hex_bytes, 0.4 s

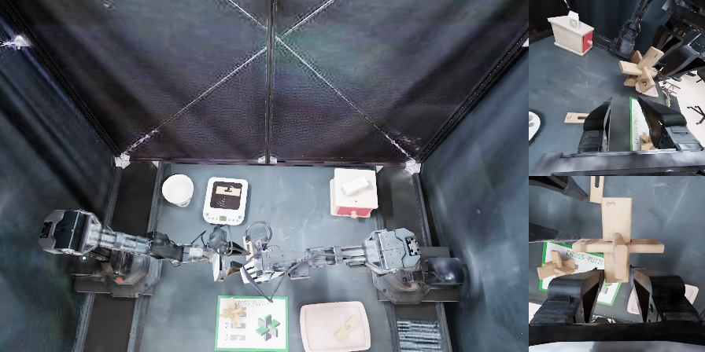R 22 1061 180, 4 100 7, 95 -6 30, 27. L -47 1103 227, 94 34 -1, 13 -40 -91, 49. Camera 1257, 0 90 43, 100 -1 0

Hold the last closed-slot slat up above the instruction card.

70877F7F88CD823492FFF7776E282B9B062E5393BF
